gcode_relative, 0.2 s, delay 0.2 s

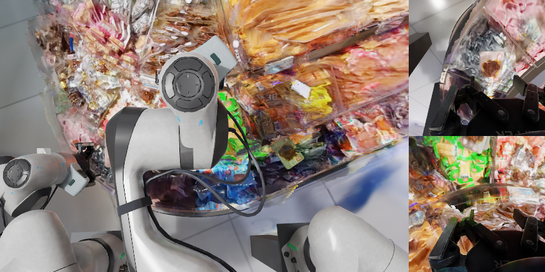R 414 28 1195, 47 2 -88, 11 99 8, 79. L 302 366 814, 25 -23 -94, 97 0 26, 78. Camera 78 9 1852, 28 -1 -96, -4 -100 0

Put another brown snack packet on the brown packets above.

T1 G91 G1 X-15.1 Y-1.4 Z-20.2 A1.5 B1.6 C-2.7 S88.0
T2 G91 G1 X0.0 Y0.0 Z0.0 A0.0 B0.0 C0.0 S78.2
